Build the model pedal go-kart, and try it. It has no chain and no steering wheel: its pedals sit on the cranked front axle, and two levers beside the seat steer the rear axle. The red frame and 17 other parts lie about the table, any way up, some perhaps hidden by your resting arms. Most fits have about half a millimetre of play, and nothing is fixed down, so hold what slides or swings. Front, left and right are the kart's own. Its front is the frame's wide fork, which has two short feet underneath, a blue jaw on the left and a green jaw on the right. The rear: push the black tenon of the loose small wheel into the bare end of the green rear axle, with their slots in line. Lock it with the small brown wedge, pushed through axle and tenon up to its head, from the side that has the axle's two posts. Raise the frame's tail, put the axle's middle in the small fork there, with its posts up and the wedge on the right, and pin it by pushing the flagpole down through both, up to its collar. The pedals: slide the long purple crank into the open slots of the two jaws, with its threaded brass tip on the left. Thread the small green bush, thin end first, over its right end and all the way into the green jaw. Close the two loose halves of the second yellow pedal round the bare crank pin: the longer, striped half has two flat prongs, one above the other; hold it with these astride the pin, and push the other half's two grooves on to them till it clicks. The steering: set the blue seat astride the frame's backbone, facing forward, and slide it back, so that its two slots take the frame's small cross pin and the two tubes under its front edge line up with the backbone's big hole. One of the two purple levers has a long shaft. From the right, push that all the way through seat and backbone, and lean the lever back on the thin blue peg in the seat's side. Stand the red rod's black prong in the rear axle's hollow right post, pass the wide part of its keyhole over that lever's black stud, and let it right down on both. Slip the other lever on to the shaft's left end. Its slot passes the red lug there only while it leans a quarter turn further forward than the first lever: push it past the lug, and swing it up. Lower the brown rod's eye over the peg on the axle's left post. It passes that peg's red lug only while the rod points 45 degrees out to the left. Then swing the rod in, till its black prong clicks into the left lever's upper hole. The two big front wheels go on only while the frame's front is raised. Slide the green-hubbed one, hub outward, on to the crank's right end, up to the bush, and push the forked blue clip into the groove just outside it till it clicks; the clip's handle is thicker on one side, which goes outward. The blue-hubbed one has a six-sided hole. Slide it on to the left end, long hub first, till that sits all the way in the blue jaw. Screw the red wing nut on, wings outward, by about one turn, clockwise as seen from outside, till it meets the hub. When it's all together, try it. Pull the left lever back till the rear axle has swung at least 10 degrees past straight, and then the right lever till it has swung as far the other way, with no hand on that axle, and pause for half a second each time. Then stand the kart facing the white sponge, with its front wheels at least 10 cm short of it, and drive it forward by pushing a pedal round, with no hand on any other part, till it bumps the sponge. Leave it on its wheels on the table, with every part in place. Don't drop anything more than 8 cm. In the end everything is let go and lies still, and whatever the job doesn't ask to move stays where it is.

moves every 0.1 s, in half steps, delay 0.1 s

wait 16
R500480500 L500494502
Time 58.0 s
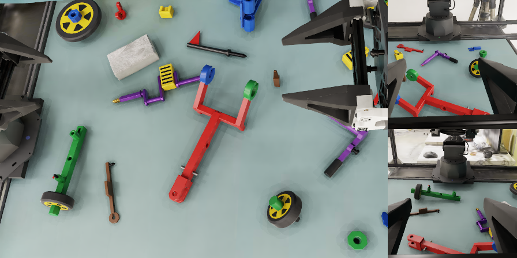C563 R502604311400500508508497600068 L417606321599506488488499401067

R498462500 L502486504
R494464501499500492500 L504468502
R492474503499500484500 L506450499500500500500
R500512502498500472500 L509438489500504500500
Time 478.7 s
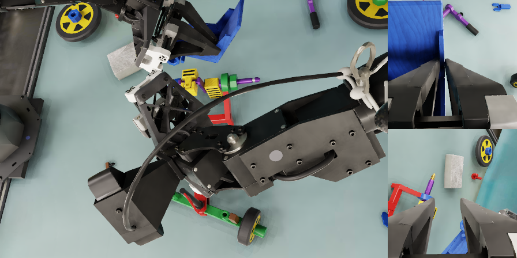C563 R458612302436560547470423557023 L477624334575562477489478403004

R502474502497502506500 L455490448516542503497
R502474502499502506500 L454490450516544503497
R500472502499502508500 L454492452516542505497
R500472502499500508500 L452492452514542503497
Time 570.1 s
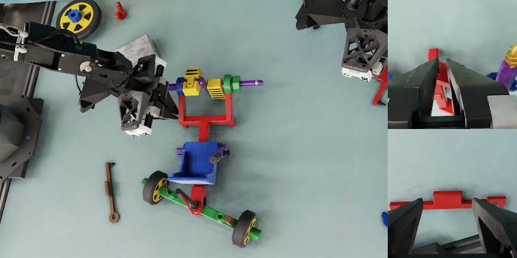C563 R543671343518598491553499585046 L447669331539592489517505598006

R506510496496496496500
R504510496
R504510498
R504510498
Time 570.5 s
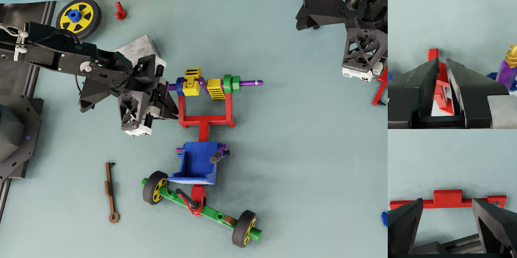C563 R543671343518598490553499585046 L447669331539592489517505598006

R504510498
R504510498
R504510498
R504510498
R504508500
R504508500
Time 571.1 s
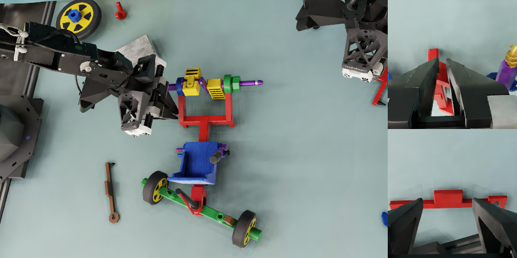C563 R543671343518598490553499585046 L447669331539592489517505598006

R502508500
R504508500
R504508500
R502506500
R502506500
R502506500
R502506500
R502506500
R504510500
R506512499
R506514497500496496500
R508516495497496494500
R507514493497498494500
R509512493497498494500
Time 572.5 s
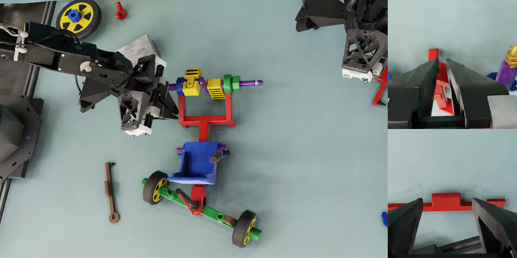C563 R543672344519598490552499585046 L447669331539592489517505598006

R507510493
R507510491
R505510494
R505510494
R505510492
R505510492
R505510494
R505510492
R507510491
R505510494
R505510494
R507510491
R507512489496496496500
R509514487496496494500
R509514487496496496500
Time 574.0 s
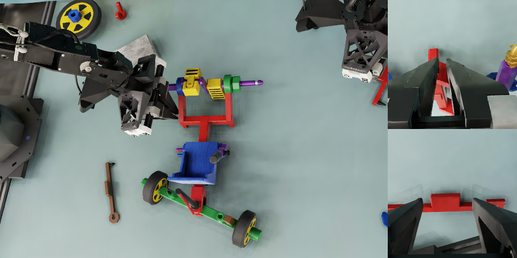C563 R543672344519598490553498585046 L447669331539592489517505598006

R509512487496496496500
R509512489496496496500
R507510489496496496500
R509510489496496494500
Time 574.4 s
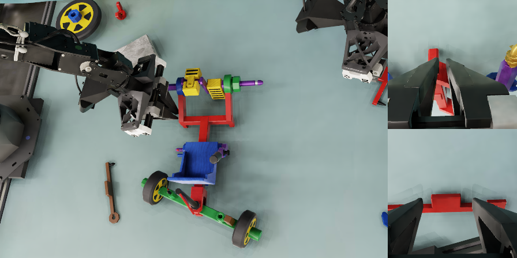C563 R543673343519598490553498585046 L447669331539592489517505598006

R509510489496496496500
R509510489496496496500
R509510489496496494500
R509510491498498496500
R509510491498498496500
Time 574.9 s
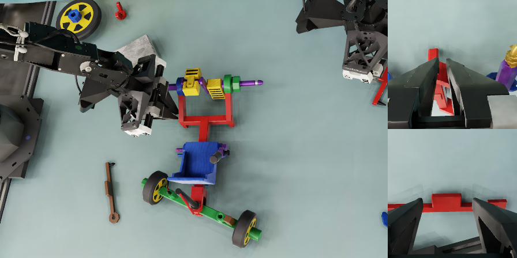C563 R543673343519598490552499585046 L447669331539591489517505598006

R509510491496498496500
R509510489496498494500
R507510489498498496500
R507510491498496496500
R509514491498496496500
R511518489496496494500
R511520489496496494500
R513522487496498494500
R513520487
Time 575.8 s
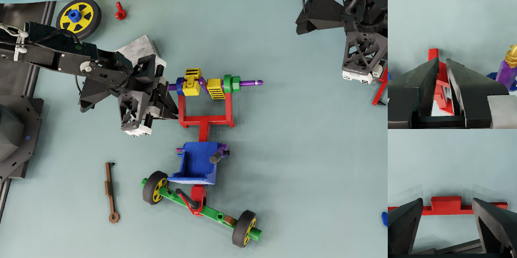C563 R543674343519598490552499585046 L447669331539591489517505598006

R513520487496498496500
R513520489
R513520489498498496500
R513516487496498494500
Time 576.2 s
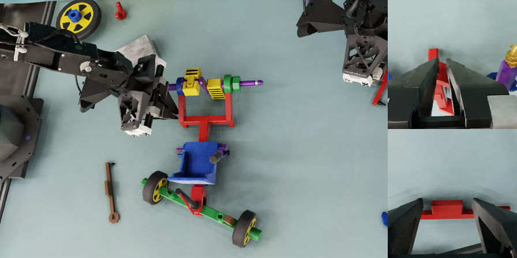C563 R543675343519598490552499585046 L447669331539591489517505598006

R511512489496496494500
R513512489496498494500
R511512489498498496500
R511512489498496496500
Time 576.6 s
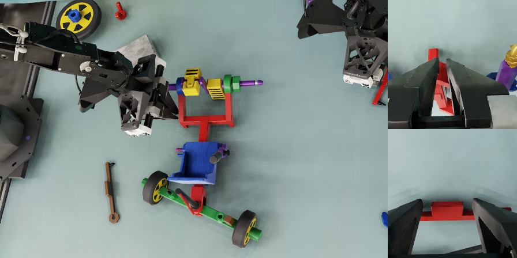C563 R543676343519598490552499585046 L447669331539591489517505598006

R511510489496498494500
R511510489496498494500
R511510489496498496500
R509510491
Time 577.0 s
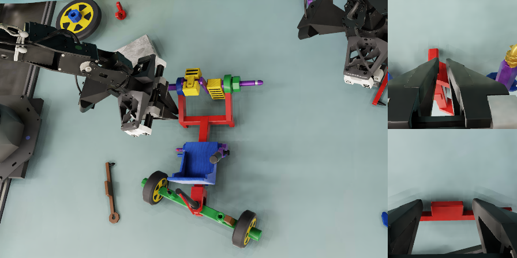C563 R544676343519598490552499586046 L447669331539591489517505598006

R509508491
R509508491
R509508491
R509508491
R509508491
R509508491
R507508493
R507506493
R507506493
R505506494
R507506493
R507506493
R507506493
R505506494
R505506494
R505506494
R507506493498500496471
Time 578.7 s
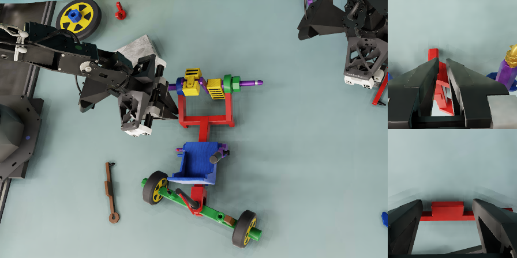C563 R544676343519598489551499586046 L447669331539591489517505598006

R506506496498500496471
R506506497500498496483
R508504497500498496489
R508502497500498496489
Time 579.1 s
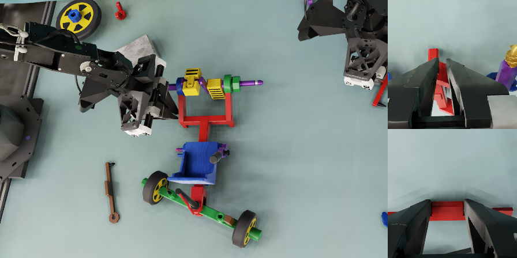C563 R544676342520597489552500586029 L447669331539591489517505598006

R508502497500500498489
R506504496
R506504496
R506504496
R506504496
R504504498
R504504498
R504502498
R504502496
R504504498
R504504498
R504504498
R502486498
R498468500
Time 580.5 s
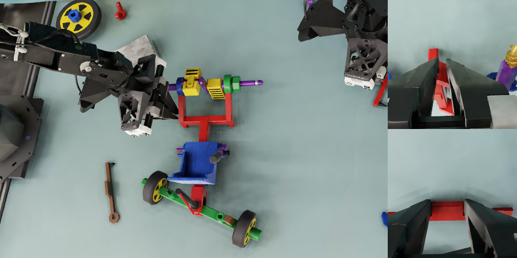C563 R544676342520597489551499586029 L447669331539591489517505598006

R486444501502498504490
R468426507507496509490
R438414503510492521490
R415410495511486529490
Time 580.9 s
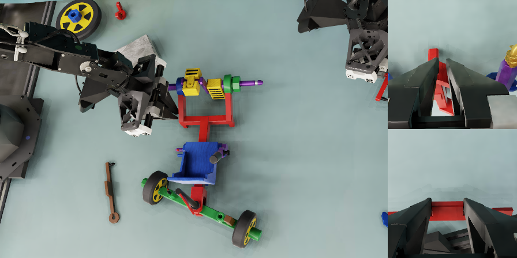C563 R543667341519598489551500586029 L447669331539591489517505598006

R405432488509482533490
R404454484507482536490
R420472485505486530490
R418478483505486532490
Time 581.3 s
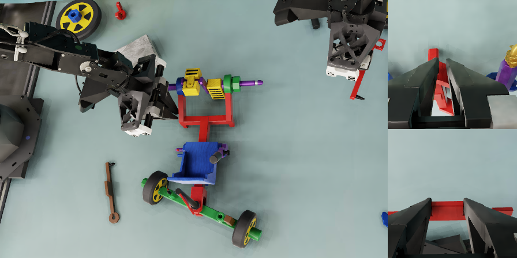C563 R529658338502600494543505590029 L447669331539591489517505598006

R412482477507486534490
R418484479507486532490
R418482475505486532490
R415484471505486534490
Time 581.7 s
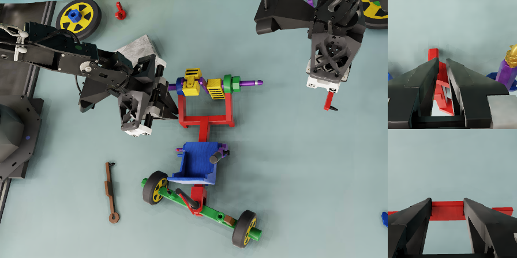C563 R517656334486599495534509593029 L447669331539591489517505598006

R421484473505488532490
R421482467505488532490
R421482463505490534490
R427484464505490530490
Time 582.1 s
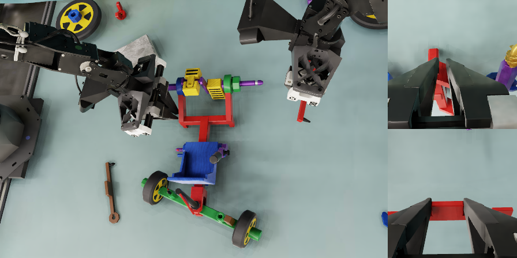C563 R504654329468595496526512596029 L447669331539591489517505598006

R430484460503492530490
R428482456503492532490
R434482457503492530490
R436478455503494532490
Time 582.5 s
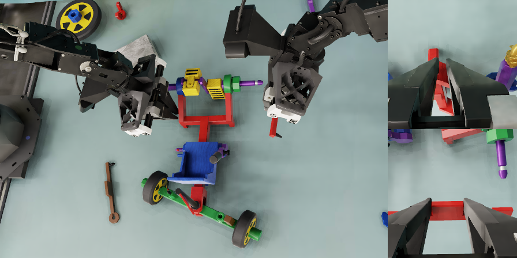C563 R492651323452587496518514597029 L447669331539591489517505598006

R436474453505496534490
R442476457505496530490
R444472453505498532490
R444466451505500534490
